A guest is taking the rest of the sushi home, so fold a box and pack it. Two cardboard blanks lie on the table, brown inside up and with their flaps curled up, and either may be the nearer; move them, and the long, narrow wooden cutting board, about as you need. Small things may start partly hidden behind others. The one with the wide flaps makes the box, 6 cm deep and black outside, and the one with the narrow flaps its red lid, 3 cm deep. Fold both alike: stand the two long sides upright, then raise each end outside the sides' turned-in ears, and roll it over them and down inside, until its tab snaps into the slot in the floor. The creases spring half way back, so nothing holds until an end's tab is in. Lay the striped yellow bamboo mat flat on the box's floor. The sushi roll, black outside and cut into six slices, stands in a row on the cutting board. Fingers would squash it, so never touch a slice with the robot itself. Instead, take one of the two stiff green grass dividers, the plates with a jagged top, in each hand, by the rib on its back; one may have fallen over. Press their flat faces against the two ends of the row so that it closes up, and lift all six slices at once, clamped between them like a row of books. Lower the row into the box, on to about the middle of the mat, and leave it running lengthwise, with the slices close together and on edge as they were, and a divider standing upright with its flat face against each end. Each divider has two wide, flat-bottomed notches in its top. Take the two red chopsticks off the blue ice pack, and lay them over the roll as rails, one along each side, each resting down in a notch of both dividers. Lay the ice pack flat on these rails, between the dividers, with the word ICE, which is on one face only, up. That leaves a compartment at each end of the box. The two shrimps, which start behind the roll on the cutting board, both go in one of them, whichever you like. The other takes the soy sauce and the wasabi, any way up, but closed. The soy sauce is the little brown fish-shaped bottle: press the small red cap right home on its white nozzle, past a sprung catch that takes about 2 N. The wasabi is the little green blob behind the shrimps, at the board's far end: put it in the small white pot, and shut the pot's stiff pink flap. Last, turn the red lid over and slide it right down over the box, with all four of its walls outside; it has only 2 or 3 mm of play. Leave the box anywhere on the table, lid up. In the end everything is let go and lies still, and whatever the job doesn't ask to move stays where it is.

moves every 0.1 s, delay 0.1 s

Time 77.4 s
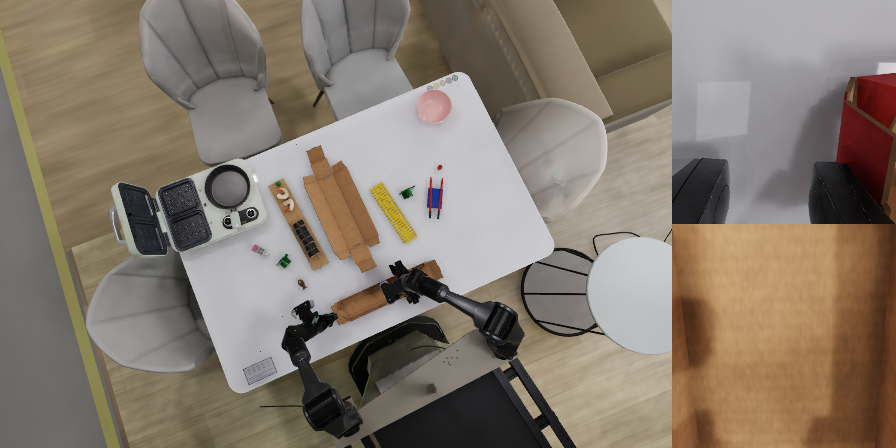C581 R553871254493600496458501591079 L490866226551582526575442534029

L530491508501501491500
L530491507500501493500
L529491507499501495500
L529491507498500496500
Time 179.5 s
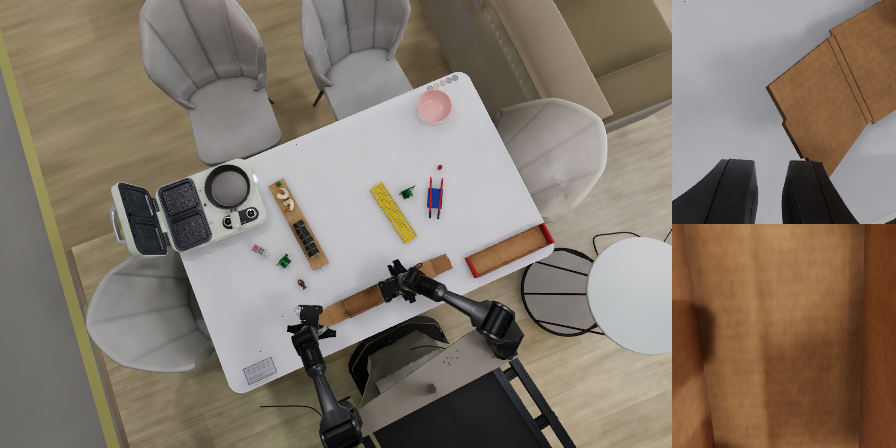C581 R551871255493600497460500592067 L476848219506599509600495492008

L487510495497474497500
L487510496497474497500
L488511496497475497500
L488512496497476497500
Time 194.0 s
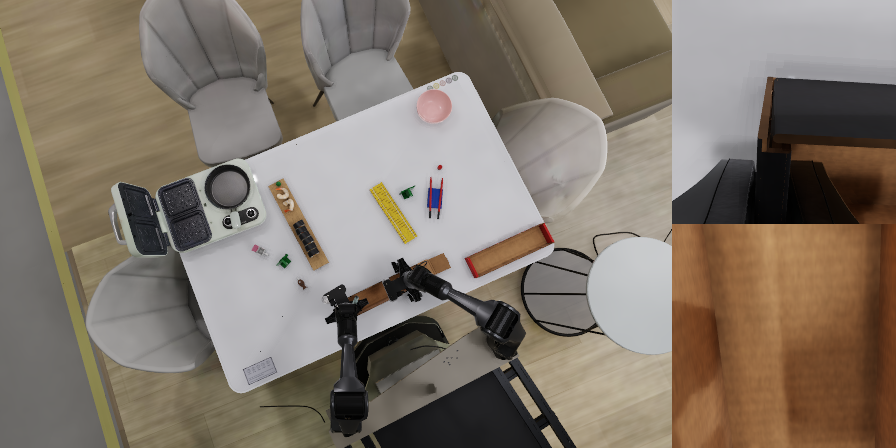C581 R557870256491599494459502591082 L503864231501600500590499544008

R523477515500497511500
R518484512501498507500
R513490510501498505500
R506493506501499504500
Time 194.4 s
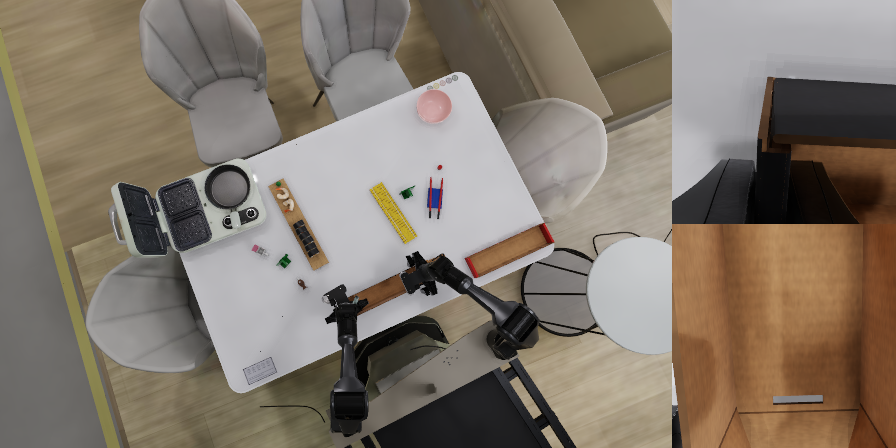C581 R566865260484598491458501591082 L503864231501600501590499543008

R503494506501499504500
R503494505501499503500
R503494505501499503500
R503494505502499503500
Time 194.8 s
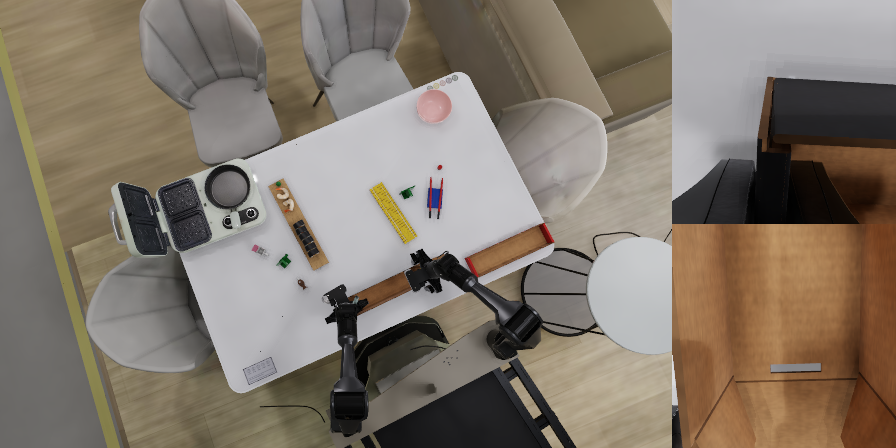C581 R570864262483598491457501590082 L503864231501600501590499543008

R503494505502500503500
R503494505501500503500
R502495505501500503500
R499495504501499503500
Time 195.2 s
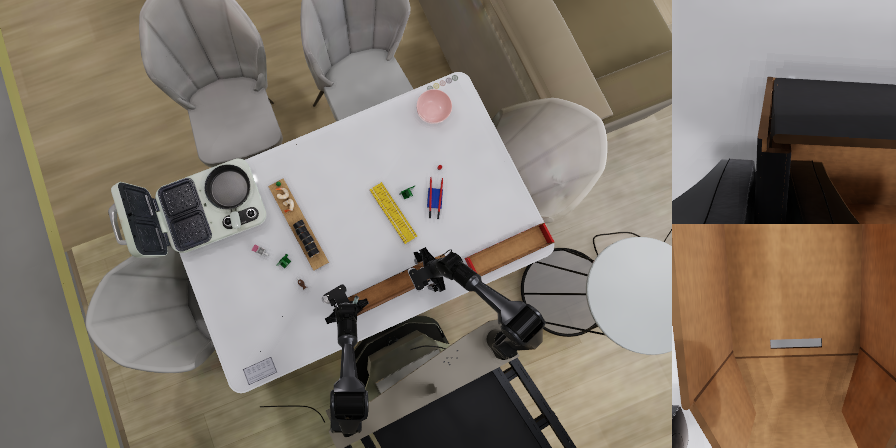C581 R572864263483598491457501590082 L503864231501600501590499543008

R497495502501499503500
R495494501501499503500
R495494501501500503500
R495495501501500503500
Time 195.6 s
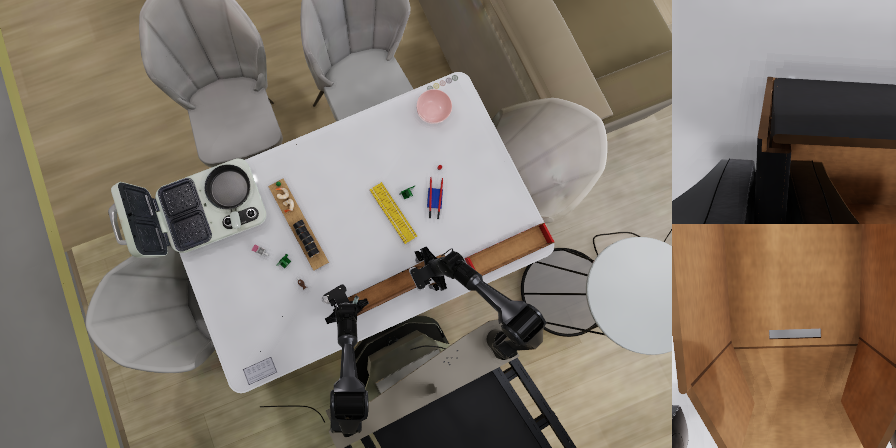C581 R573864264483598491457501590082 L503864231501600501590499543008

R495495501501500503500
R495495501501500503500
R495495501501500503500
R495495501501500503500
R496495501
R497497501
R498498501
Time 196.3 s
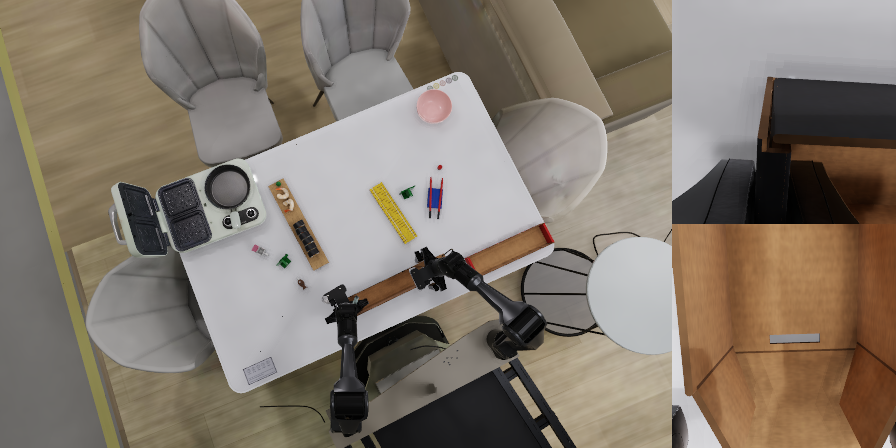C581 R572863264482598491457500590082 L503864231501600501590499543008

hold
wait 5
R499499502501500500483
R499499502501500500483
R498499503501500500472
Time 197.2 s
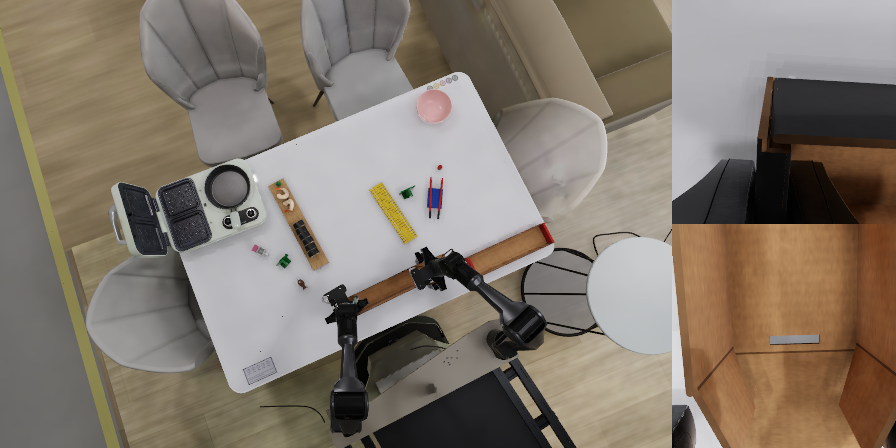C581 R572863264481598491457500590071 L503864231501600501590499543008

R498499503500500500480
R498499503500500500472
R499500502500500500481
R497501500499500499485
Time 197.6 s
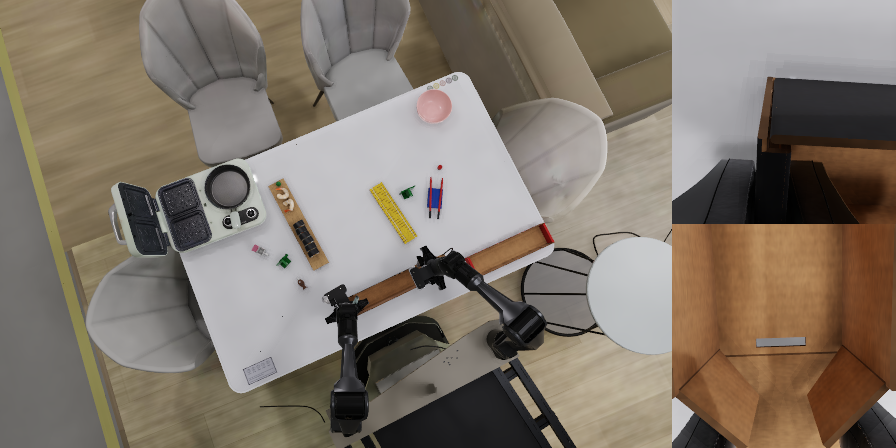C581 R571863265480598493457498590040 L503864231501600501590499543008

R495502498499499499493
R492501497499500499491
R492502495499500499494
R493502495
